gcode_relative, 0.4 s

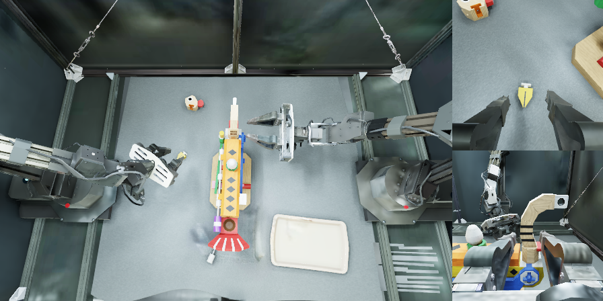R 126 -30 196, 4 100 2, 100 -4 1, 30. L 93 190 68, 45 -40 -80, -62 -79 5, 39. Camera -146 29 828, 32 1 -95, 1 -100 0

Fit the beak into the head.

T1 G91 G1 X0.0 Y0.0 Z0.0 A0.0 B0.0 C0.0 S30.1
T2 G91 G1 X-2.3 Y2.4 Z-12.7 A1.4 B-0.1 C-2.7 S39.7
